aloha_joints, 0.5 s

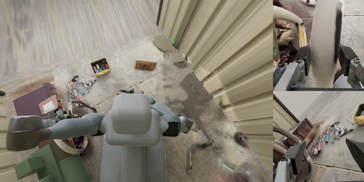R joints -58 57 -24 102 53 -6 -17, 329 151 304, 34 93 -17, 74 -37 -56, 67. L joints 51 63 65 -131 -116 -1 24, 76 517 424, 33 4 -94, 45 -89 12, 37. Camera -47 -21 1514, 31 1 -95, 2 -100 0
[0.895, 1.107, 1.136, -2.278, -2.019, -0.022, 0.419, 0.37, -1.013, 1.000, -0.423, 1.772, 0.925, -0.099, -0.290, 0.66]

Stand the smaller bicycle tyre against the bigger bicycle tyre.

[0.844, 1.098, 1.312, -2.221, -1.919, -0.089, 0.470, 0.00, -1.013, 1.000, -0.423, 1.772, 0.925, -0.099, -0.290, 0.66]
